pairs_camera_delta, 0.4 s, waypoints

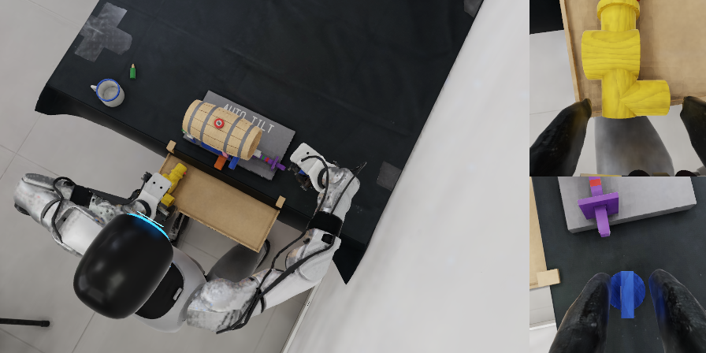R 94 -13 1184, -40 -16 90, 62 -77 14, 28. L -255 55 1245, 26 -20 95, 82 56 -11, 67. Camera 1220, 0 -19 -98

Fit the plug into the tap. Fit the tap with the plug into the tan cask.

R: position x=+0 y=+3 z=+6 rotation rx=-0.5 ry=+0.4 rz=-0.6 grip=-28 | L: position x=+1 y=-2 z=+10 rotation rx=+1.0 ry=-0.5 rz=+0.6 grip=+1
